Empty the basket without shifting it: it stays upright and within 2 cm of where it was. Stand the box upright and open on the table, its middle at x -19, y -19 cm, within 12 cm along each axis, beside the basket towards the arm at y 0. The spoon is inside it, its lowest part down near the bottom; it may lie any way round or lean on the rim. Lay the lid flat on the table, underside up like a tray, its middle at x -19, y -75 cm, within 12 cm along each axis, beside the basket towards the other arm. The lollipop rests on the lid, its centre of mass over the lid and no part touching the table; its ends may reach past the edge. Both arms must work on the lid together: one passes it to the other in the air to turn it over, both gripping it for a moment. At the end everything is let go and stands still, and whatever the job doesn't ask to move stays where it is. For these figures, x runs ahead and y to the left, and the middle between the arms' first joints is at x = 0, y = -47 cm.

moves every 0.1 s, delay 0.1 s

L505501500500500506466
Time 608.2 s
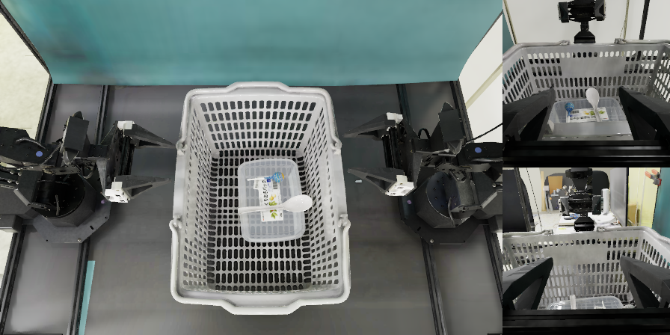C566 R543665335401489502502501600065 L460667331600500497497504400066

L510501499501500512466
L518498499501500521479
L524497498501500528500
L534500497502500532500
L542503496501499534500
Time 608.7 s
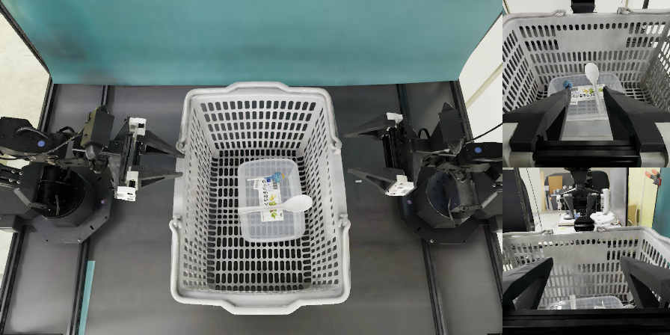C566 R543665335401489502502501600065 L467669331596529497496504400033

L555512492500498532500
L565519489500496529500
L566529488500495528500
L563535489500495528500
L553538492499495527500
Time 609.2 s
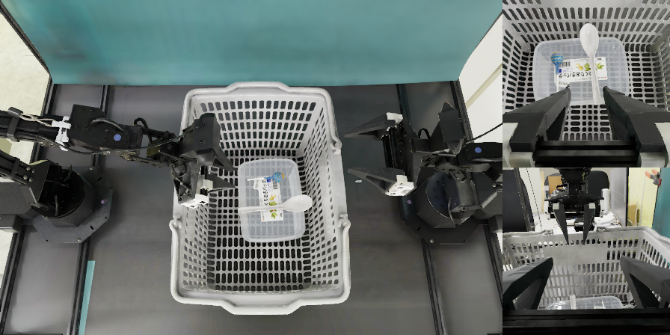C566 R543665335401489502502501600065 L494682328569573500500500400033

L546539494499495525500
L535533495499496521500
L528528496499496518500
L520520497499496513500
L516512499499497509500
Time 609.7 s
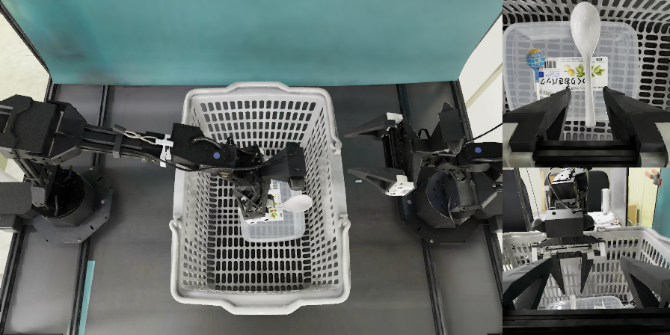C566 R543665335401489502502501600065 L511705326535594502505500400033

L512501500499498504500
L509495501499498502500
L507489501
L505486501
L504484502500499496500
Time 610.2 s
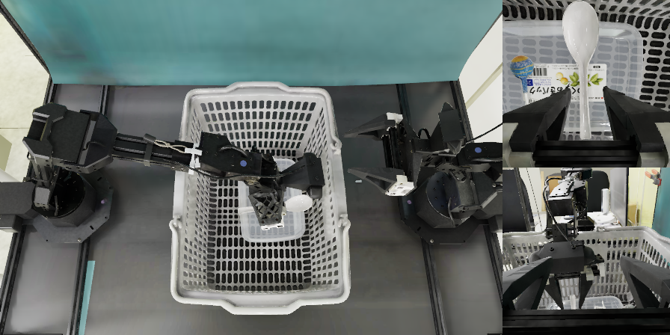C566 R543665335401489502502501600065 L514712325525597501507500400033

L503483502500499496500
L503483502500499496500
L503483502500499496500
L503483502500499497500
L503483502500499497500
L503484502500499496500
L504484502500499496500
L504483502500499496500
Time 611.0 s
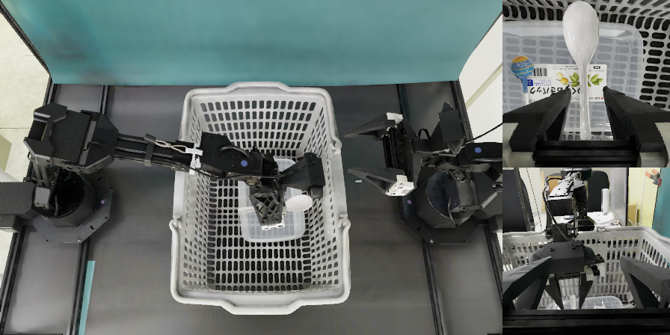C566 R543665335401489502502501600065 L514712325525597501507500400033

L503484502500499496500
L502484501500499497500
L504492503500499497500
L505502505500499497500
L505509506500499496500
L503514507
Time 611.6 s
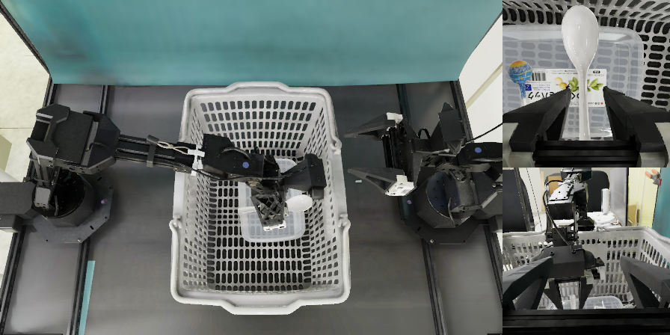C566 R543665335401489502502501600065 L515713325526597501507500400033

L502512507
L501508507
L501502506
L501498505
L501493506500499498492
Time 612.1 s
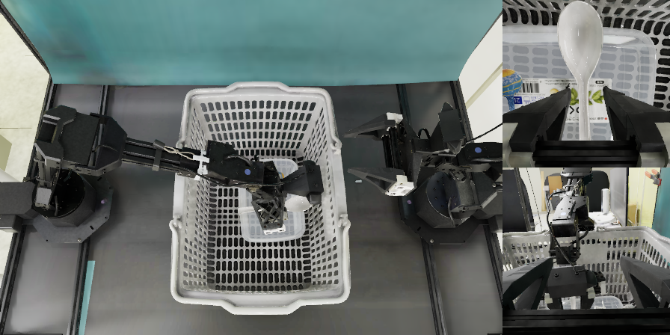C566 R543665335401489502502501600065 L516722325527596501507500400033

L500492505500499499492
L500492505500499499484
L499492503500500499484
L499492502500500499487
L500491500500500498491
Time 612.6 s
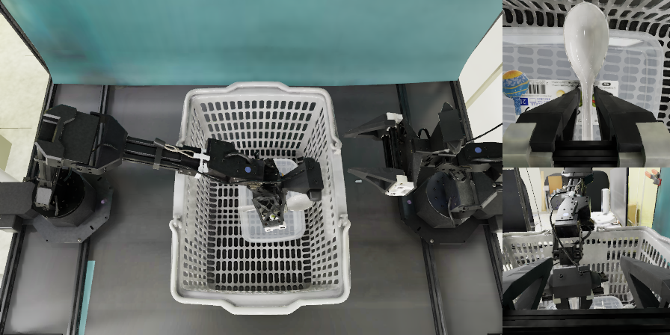C566 R543665335401489502502501600065 L516722327527596502508500400012

L500491501500500498492
L499492500500500499495
L499492500500500499495
L498479500
L497466500500502498490
L492443501500509496490
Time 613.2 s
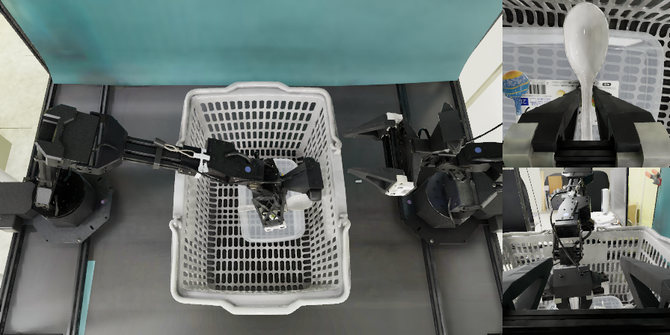C566 R543665335401489502502501600065 L516722327526597502508500400011

L490420503500515492490
L488403505500520488490
L484398509500522487490
L473402513501525488490
L464407515501527489490
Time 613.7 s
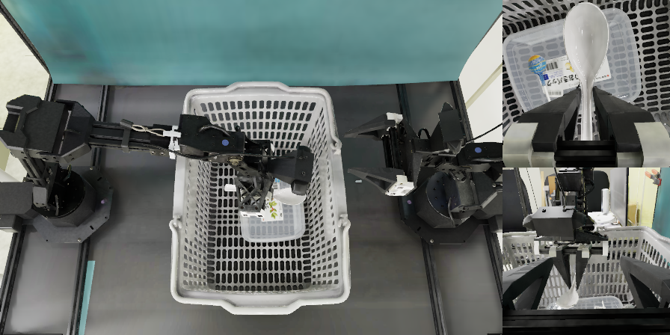C566 R543665335401489502502501600065 L509697326530595495478502403011

L450421516501530491490
L439433518501531492490
L428453519502531495490
L422470519503531497490
R495500500500500494492 L419483518503531499490
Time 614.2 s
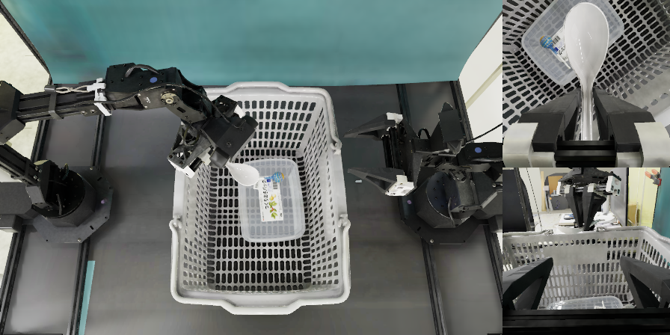C566 R543665335401489502502501600065 L489673331533593483437508422011

R490501500500500488492 L418489518503530500490
R482498501499500480484 L419498517503530500490
R477498501499500473487 L420506516503530501490
R473502503499500469493 L428525513502527502490
R473506506499500467500 L436540511502525503490
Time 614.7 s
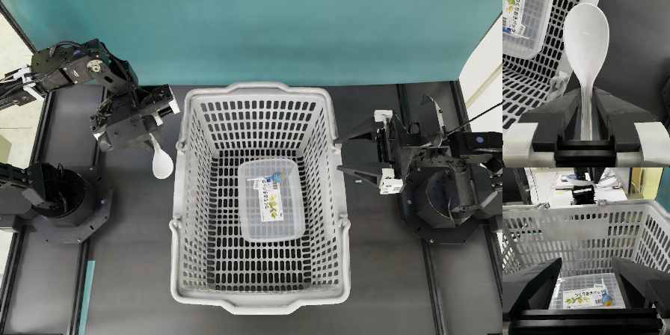C566 R538667335401513502502500600047 L454671337522595477407513465011

R472517512500498466500 L456558507500519503490
R472528517500497466500 L470568504500514504490
R474536518499497467500 L485575501499508504490
R475539517499496467500 L492577499499506504490
R477541514500495467500 L496577499499504504490
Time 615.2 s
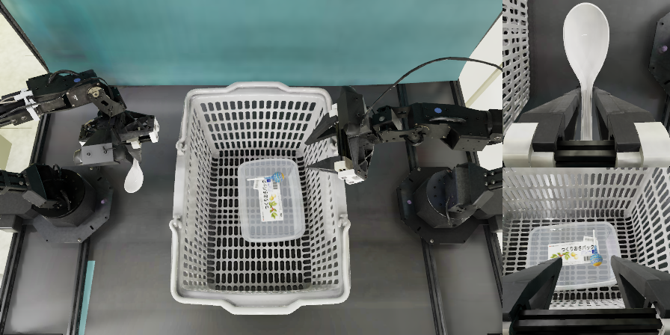C566 R527679340422562501499497600046 L435697340510596475401509494011

R479541513501495468500 L496577499499504504490
R482539510502496471500 L497569498499504504490
R484535507502496473500 L497562497498504503490
R486529505501496477500 L498552496498504503490
R488523502501496481500 L497544496499503502490
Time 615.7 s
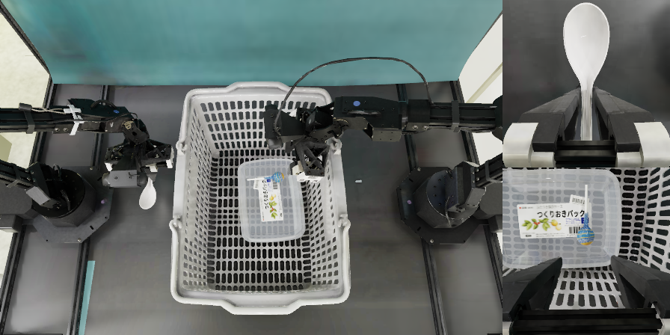C566 R518701346467594499490498600046 L435731341503596474400503500011

R490516500501497486500 L497534496
R491511498501498489500 L497526496
R493503498501499494500 L497517496
R494498498500499497500 L497512496
R495493498 L497506496
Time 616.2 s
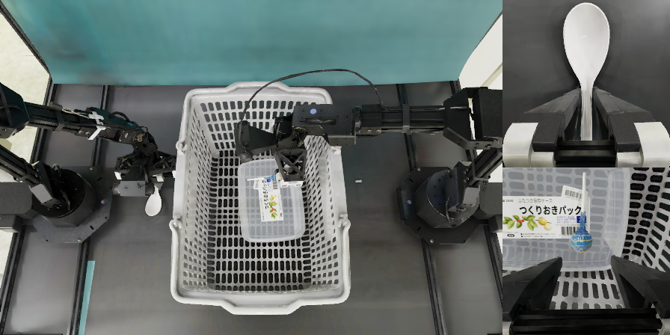C566 R516711347489599499487499599046 L435744341502597474400503502011

R496491497 L497503496
R497490497500499503500 L496503496
R497490497500499503500 L496503496
R497490497500499503500 L496503497
R497490497 L496503496
R497490497 L496503496
R497490497 L496503496
R497490497 L496503496
R497490497 L496503496
R498491498 L496503496
R498492498 L496503496
